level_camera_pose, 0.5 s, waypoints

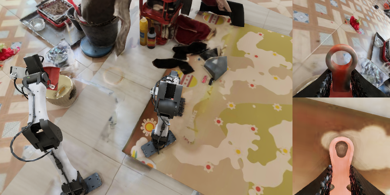R 105 1010 523, -18 98 5, 27 0 96, 28. L -617 768 554, -74 53 42, 13 -50 86, 30. Camera 1027, 0 88 48, 100 0 0
R526753381482598505527500596028 L346692388426553542513450586030

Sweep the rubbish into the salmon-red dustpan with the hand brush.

R526753381482598505527500596000 L355681394417528548539469587000
